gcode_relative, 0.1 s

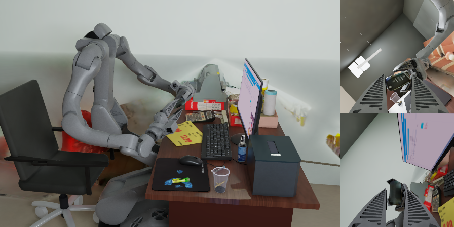R 399 -112 245, 42 84 34, 38 17 -91, 48. L 403 -83 257, -8 -99 7, -72 0 -69, 66. Camera 548 -1760 810, -11 93 -34, 99 11 0

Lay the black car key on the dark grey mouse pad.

T1 G91 G1 X0.7 Y1.1 Z1.1 A0.0 B0.0 C0.0 S49.8
T2 G91 G1 X0.0 Y0.0 Z0.0 A0.0 B0.0 C0.0 S62.4
